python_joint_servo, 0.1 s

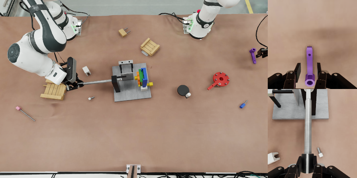R joints 10 9 7 -126 26 136 -98, 514 -299 176, -4 33 -94, 99 12 0, 26. L joints -69 -23 121 -138 44 136 22, 269 899 64, -17 1 -99, -7 -100 0, 38. Camera 827 30 932, -34 -2 -94, 0 100 -2
right.servo_j([0.181, 0.153, 0.128, -2.206, 0.458, 2.371, -1.705])
right.gripper.move(0.026)
left.servo_j([-1.207, -0.407, 2.119, -2.401, 0.768, 2.370, 0.392])
left.gripper.move(0.038)

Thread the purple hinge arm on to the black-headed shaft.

right.servo_j([0.189, 0.157, 0.132, -2.200, 0.452, 2.375, -1.690])
right.gripper.move(0.000)
